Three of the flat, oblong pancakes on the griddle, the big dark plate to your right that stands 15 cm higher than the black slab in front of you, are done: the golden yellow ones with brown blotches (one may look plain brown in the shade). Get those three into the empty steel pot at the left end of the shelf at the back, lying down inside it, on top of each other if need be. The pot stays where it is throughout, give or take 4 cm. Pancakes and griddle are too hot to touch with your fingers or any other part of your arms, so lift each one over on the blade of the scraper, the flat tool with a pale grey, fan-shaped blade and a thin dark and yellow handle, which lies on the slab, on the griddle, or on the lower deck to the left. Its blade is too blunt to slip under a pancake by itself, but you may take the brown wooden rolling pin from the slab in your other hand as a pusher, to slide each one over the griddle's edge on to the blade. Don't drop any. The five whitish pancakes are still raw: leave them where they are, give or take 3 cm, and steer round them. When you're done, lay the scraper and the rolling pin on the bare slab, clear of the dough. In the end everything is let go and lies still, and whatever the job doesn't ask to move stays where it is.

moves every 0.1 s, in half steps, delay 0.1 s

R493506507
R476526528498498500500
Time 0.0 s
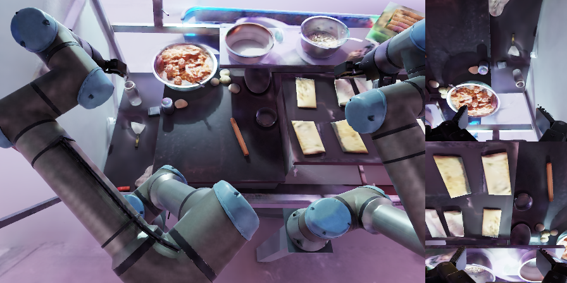C561 R603646386501587550400500503088 L418644390499586551400497502087

R451556557494494501500
R425592582492492501500
R398624594490488502500
R379654598488488502500
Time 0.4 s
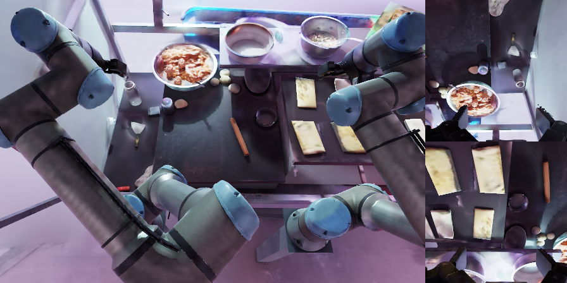C561 R594657397499588547400499500088 L418644390499586551400497502087

R363682588486486500500
R355706567484486501500
R353724541484484499500
R358734512484482499500
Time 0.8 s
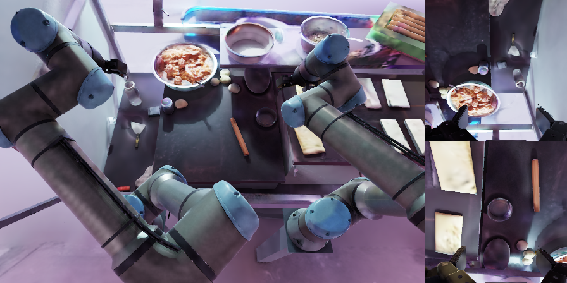C561 R569691412495592539400498491088 L418644390499586551400497502087

R371732483483482497500
R389726456483484497500
R412710436485486496500
R432690420485486496500
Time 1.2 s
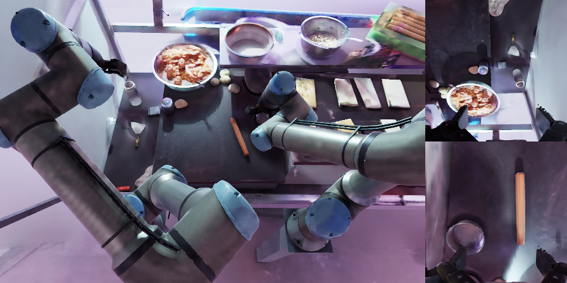C561 R549727410493595530402498482088 L418644390499586551400497502087

R453664415487486494500
R470634418489488494500
R484604430491490495500
R493574446493494497500
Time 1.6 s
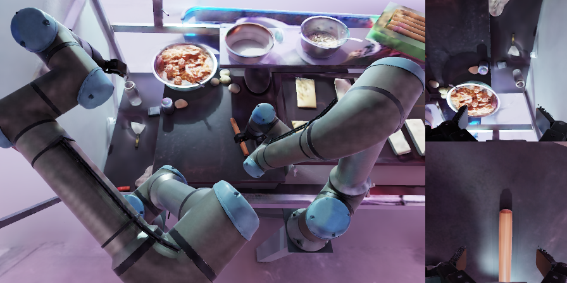C561 R538761394494598520404500473088 L418644390499586551400497502087

R496544466
R499520484
R499506496
hold
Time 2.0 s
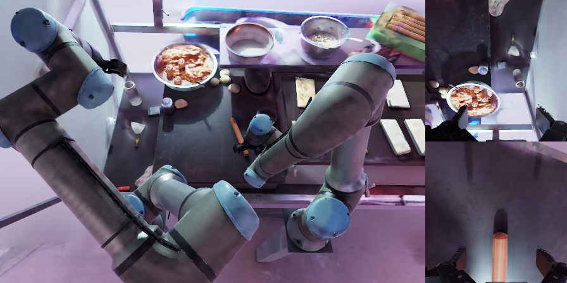C561 R538768388494598518404500471088 L418644390499586551400497502087

hold
hold
R500508502500500500460
R499514504500500500460
R499522504500500500460
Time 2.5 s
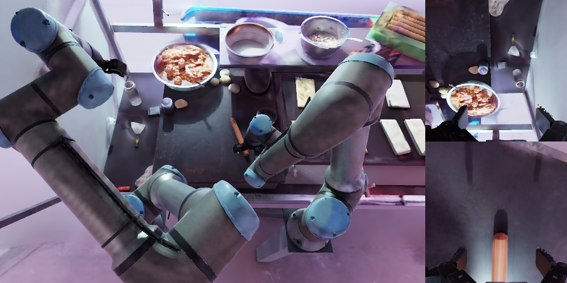C561 R538769388494598518404500471079 L418644390499586551400497502087

R497524507500500500469
R497526507500500500484
R497526509500500500494
R497524507
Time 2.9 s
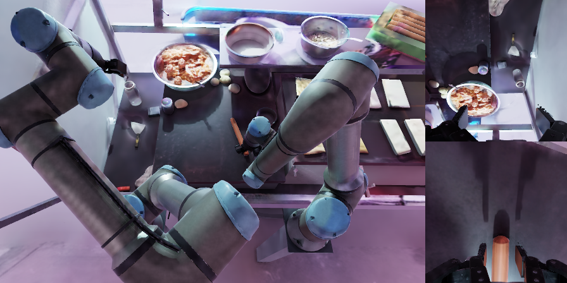C561 R537774389495598518404500471040 L418644390499586551400497502087

R497522507
R497518505
R499516504
R500510502500502500460
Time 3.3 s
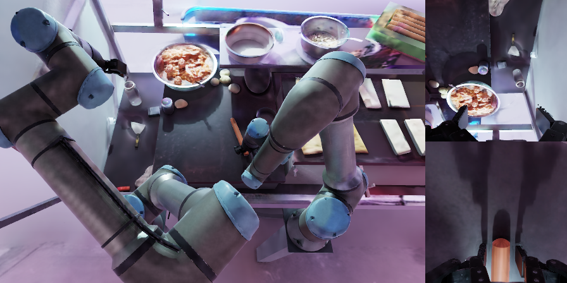C561 R537777390495598518404500471040 L418644390499586551400497502087

R500506502500502500460
R498500500500500500461
R498500500500500500476
R498500500500500500477
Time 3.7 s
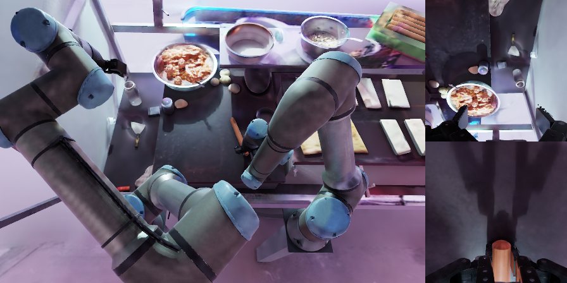C561 R537779390495598518404500471024 L418644390499586551400497502087

R500500500500500500476
hold
hold
hold
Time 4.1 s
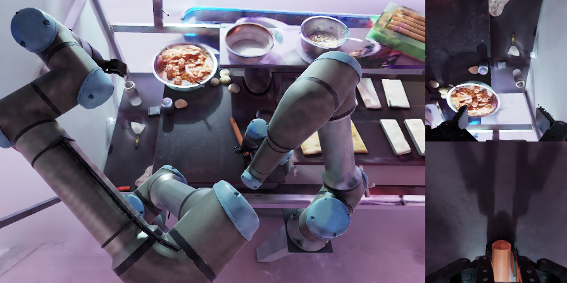C561 R537779390495598518404500471024 L418644390499586551400497502087

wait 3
R500484500
R500468500
R504444499
R510436496
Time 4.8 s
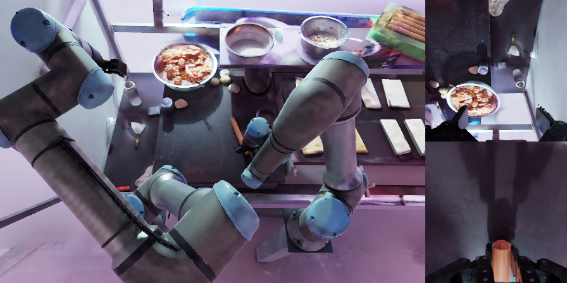C561 R537776390495598518404500471024 L418644390499586551400497502087

R525424490500504502490
R538420483
R555412476500508502490
R564410471500508500490
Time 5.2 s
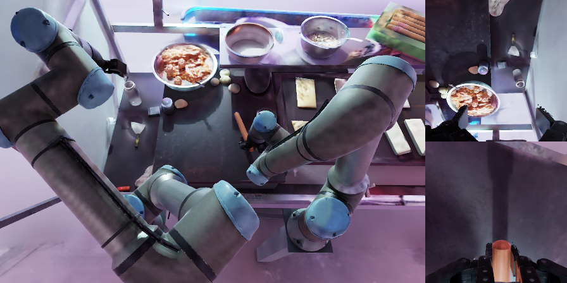C561 R542762388495598518404500473024 L418644390499586551400497502087

R572410468500510500490
R574410467500510500490
R574412469502510500490
R574410469502510500490
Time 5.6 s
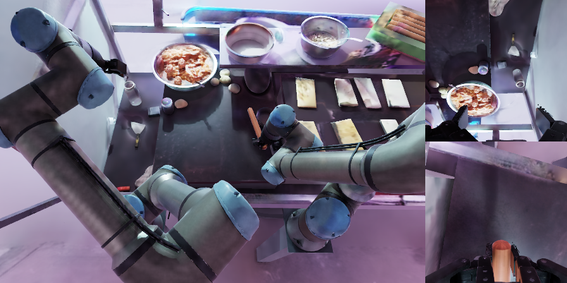C561 R555746382496598518402500479024 L418644390499586551400497502087

R574412467502508500490
R574410467500510502490
R570412470500508502490
R568414470500510502490
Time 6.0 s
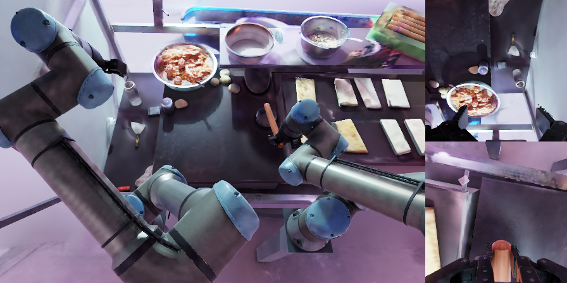C561 R569730376497598518401500485024 L418644390499586551400497502087

R556426474500506500490
R547438480500506500490
R525466490
R511484496
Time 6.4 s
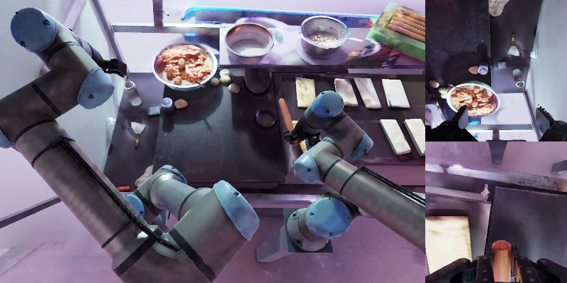C561 R579718371498598518401500489024 L418644390499586551400497502087

hold
hold
R506500501
R527508502
R555518503
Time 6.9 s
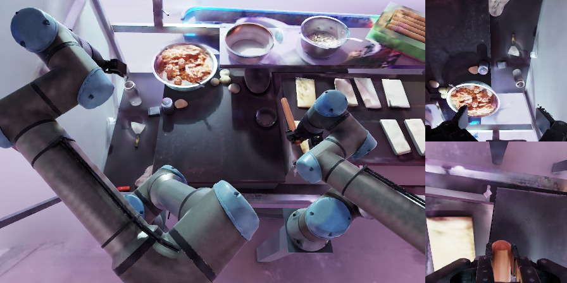C561 R580717371498598518401500489024 L418644390499586551400497502087

R585530500498498500490
R606536492
R619540484
R623542473
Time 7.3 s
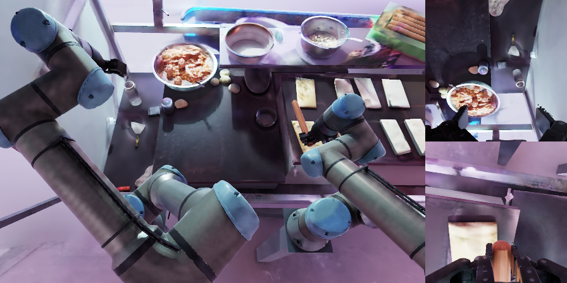C561 R596722371498598518401500488024 L418644390499586551400497502087

R620542463500498500490
R610538455
R594532456
R571524462502498500490
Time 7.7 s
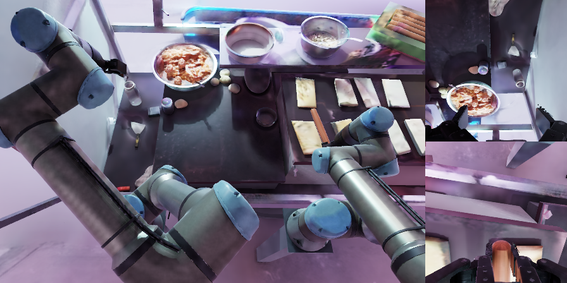C561 R617729364498598518401500488024 L418644390499586551400497502087

R544516472
R518508487
R504502497
R500502500
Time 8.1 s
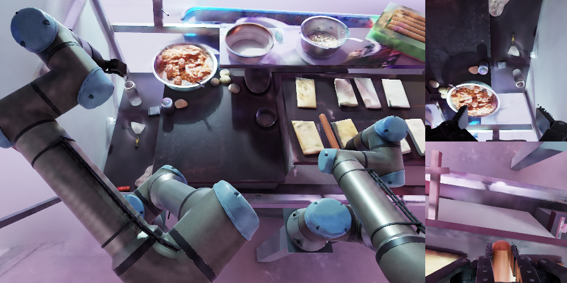C561 R624732360498598519401500487024 L418644390499586551400497502087

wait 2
L498500502
L493504505498504502500
L486510513499508504500
L479514518497514509500
L472520525496518511500
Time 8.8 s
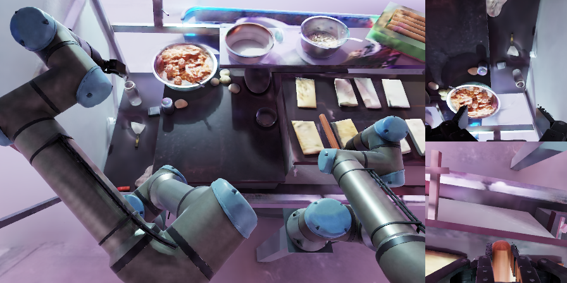C561 R624732360498598519401500487024 L417645391499586550400496506087

L465528530494522513500
L460534537494526515500
L456538542495530517500
L451548547493534519500
